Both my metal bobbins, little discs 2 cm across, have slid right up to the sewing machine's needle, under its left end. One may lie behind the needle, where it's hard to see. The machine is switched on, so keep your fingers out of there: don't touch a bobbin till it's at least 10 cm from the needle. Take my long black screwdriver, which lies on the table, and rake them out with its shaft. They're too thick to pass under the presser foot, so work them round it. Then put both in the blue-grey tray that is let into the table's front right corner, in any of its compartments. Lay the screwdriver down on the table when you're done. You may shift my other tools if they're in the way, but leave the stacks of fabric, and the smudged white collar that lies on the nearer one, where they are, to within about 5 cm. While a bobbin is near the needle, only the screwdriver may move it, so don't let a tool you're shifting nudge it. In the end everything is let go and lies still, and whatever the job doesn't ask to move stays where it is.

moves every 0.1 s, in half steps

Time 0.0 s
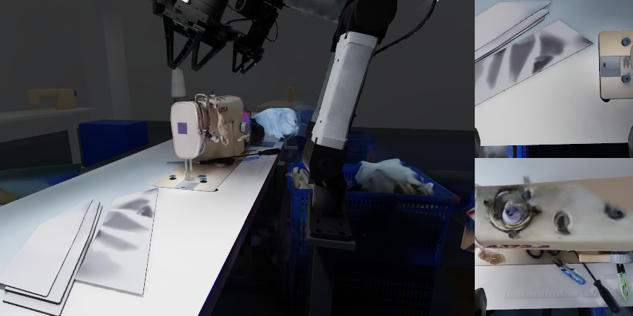C515 R498490490453587512526500597098 L472492391456589512526500597098

R496510502504478510460
R494522506509458518460
R519554523509450522470
R539570535511446526490
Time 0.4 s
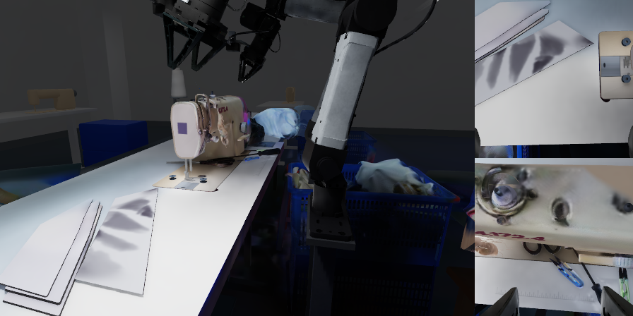C515 R502500493451587506515502599053 L472492391456589512526500597098

R552584542513448526495
R550586542515446525500
R542582542515444525500
R540582543517444525500
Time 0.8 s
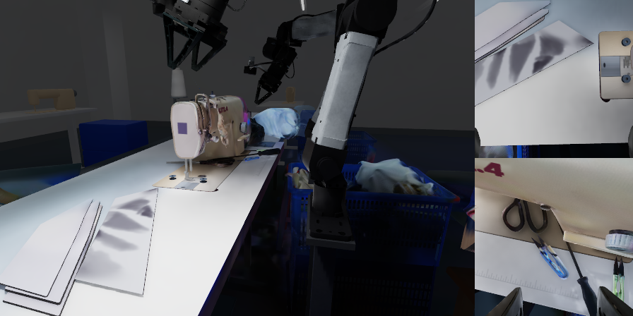C515 R515517502445584498500503600050 L472492391456589512526500597098

R540584543517446523500
R544592544515446521500
R550598546513448522500
R552602550511450522500
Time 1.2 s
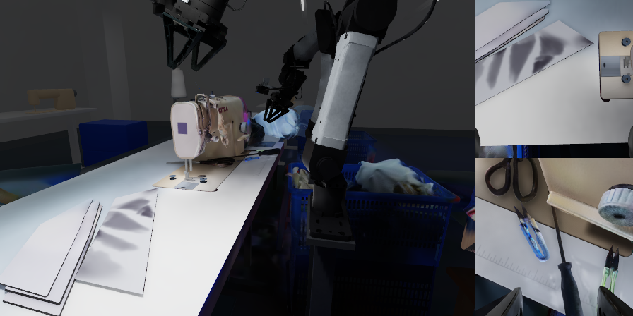C515 R525535511442580488482501598050 L472492391456589512526500597098

R546602546509460520500
R540600543505468518500
R521590529505478516500
R507580520503488514500
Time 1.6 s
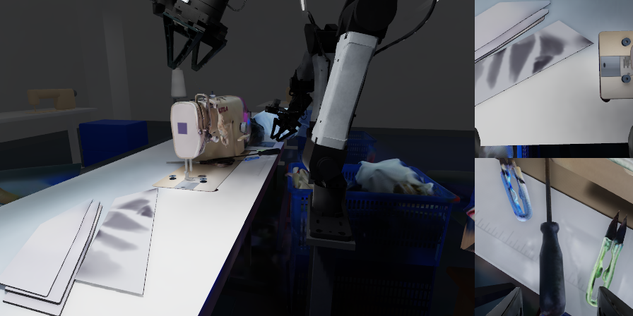C515 R533553518440578481470500595050 L472492391456589512526500597098

R494564500500492512500
R490552490496496510500
R490538488494498508500
R490526488494500508500
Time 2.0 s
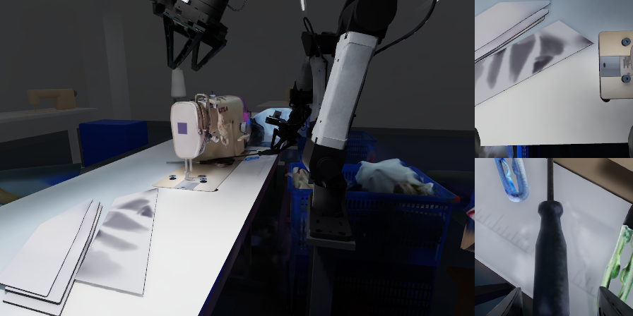C515 R533562518439577480467499595050 L472492391456589512526500597098

R490516488494500508500
R491508484492500506500
R493508484490500504500
R495506484490500504500
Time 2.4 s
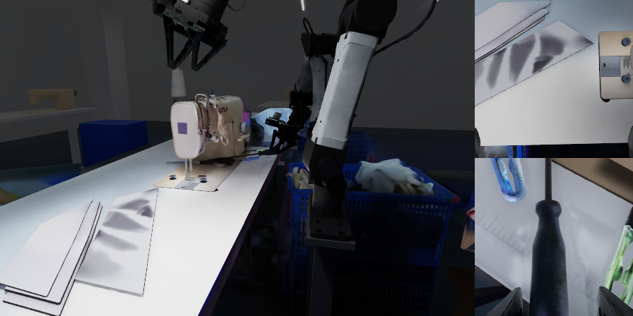C515 R532563518438576480468498595050 L472492391456589512526500597098

R495506486490500504500
R495504484490500502500
R495502484490500504500
R497500482490500504500
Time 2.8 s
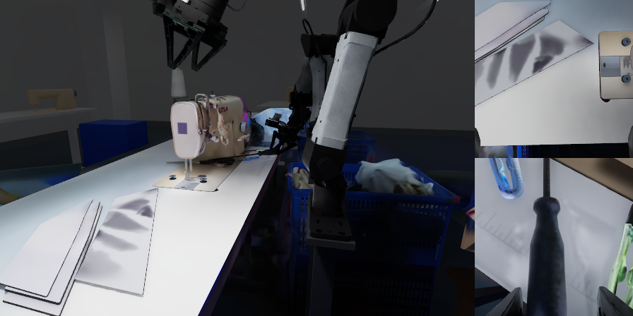C515 R532564518438576480468498595050 L472492391456589512526500597098

R497500482490500502500
R495496484492500502500
R496494488494500502500
R498496492
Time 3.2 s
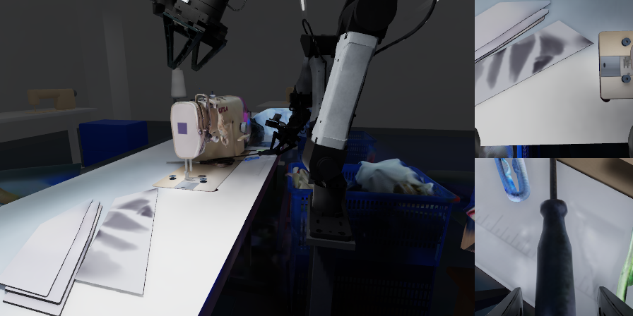C515 R532564517438575478468501595050 L472492391456589512526500597098

R498496494
hold
hold
hold
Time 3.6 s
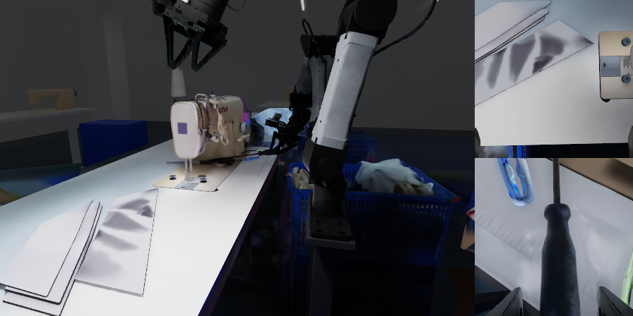C515 R532563516437574477468502595050 L472492391456589512526500597098

hold
hold
R500500502500500500460
R500500502500500500460
R500500502500500500469
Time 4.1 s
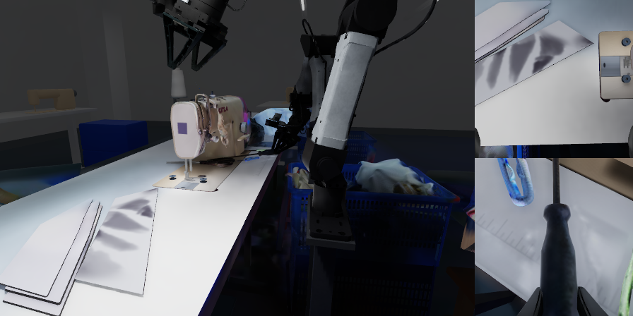C515 R532563516437574477468502595023 L472492391456589512526500597098

R500500502500500500478
R500500502500500500478
R500500502500500500478
R500480490494500498490
R501462480490502496490
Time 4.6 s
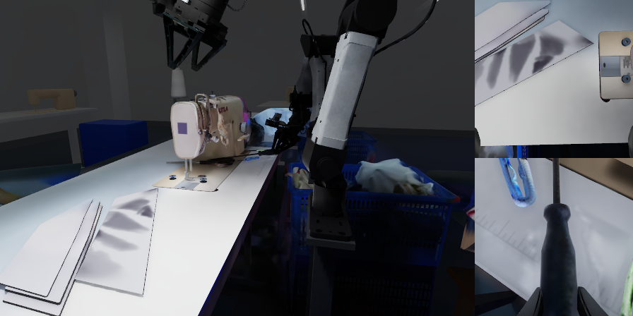C515 R532563515437574476468504595023 L472492391456589512526500597098

R492436490496506496490
R484416507510508498490
R462422489518512499490
R442440458520514499490
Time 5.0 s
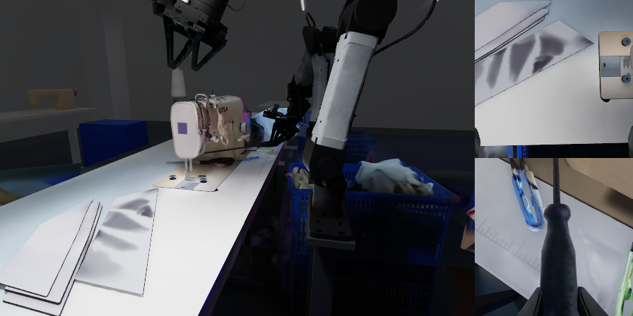C515 R529554512439576478468501595023 L472492391456589512526500597098

R429464425516518501490
R427478413516518503490
R439488420518522503490
R447490430522526503490
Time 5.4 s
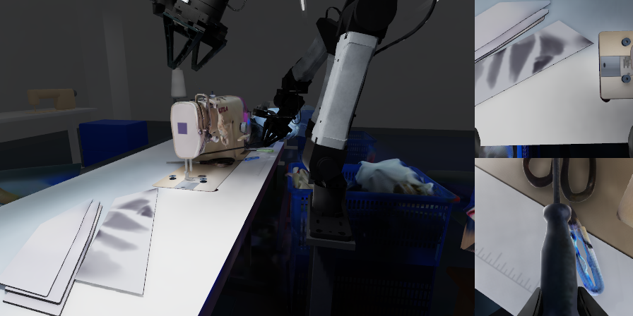C515 R519551492439578483469496595023 L472492391456589512526500597098

R460494443526530501490
R468496453528534501490
R471494469528536503490
R469490479528536507490
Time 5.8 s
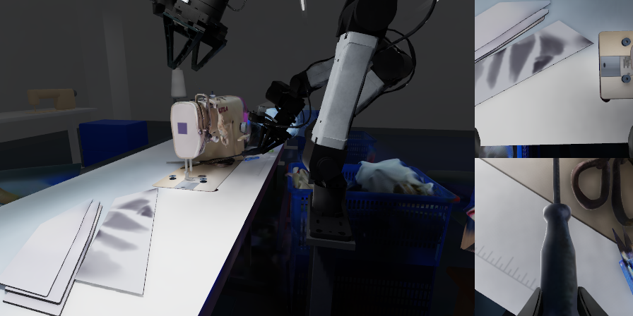C515 R516553475441581492469487594023 L472492391456589512526500597098

R465486483526532511490
R459482482525528515490
R461480487521524515490
R462480493517520515490
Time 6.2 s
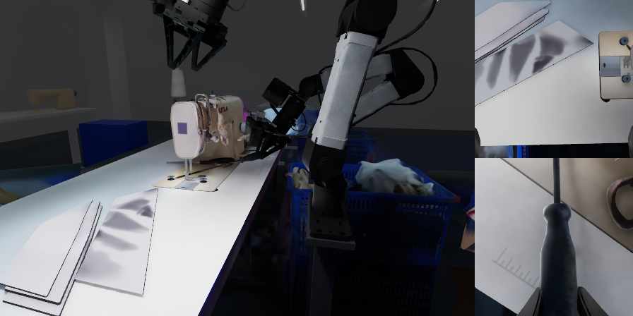C515 R514554465443582498467479592023 L472492391456589512526500597098

R468482507513520514490
R472484511511516514490
R475484517509514514490
R477484521509512514490
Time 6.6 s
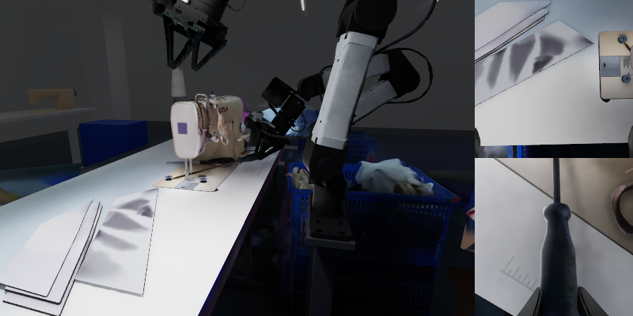C515 R513554463443582500469478593023 L472492391456589512526500597098

R477484521509512514490
R479484521509512514490
R479484521509512514490
R479484521509510514490
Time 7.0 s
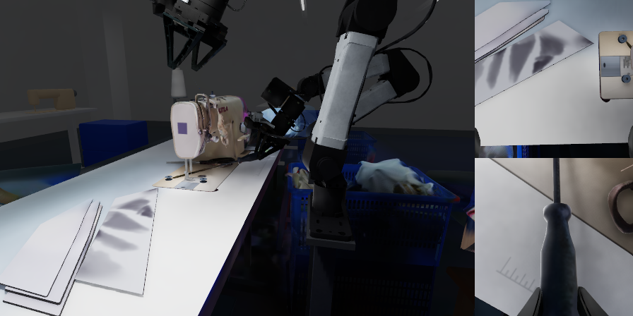C515 R513554464442582502471477593023 L472492391456589512526500597098

R479484519507508514490
R480482513504506512490
R482482505502502510490
R484484501500500510490
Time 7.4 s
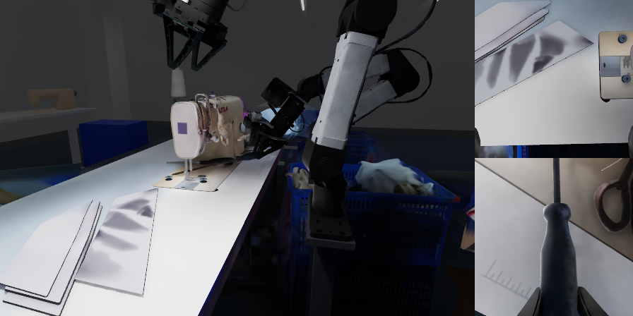C515 R512554466441580506474474593023 L472492391456589512526500597098

R486486499498500508490
R490488498498500506490
R494492496
R498494496
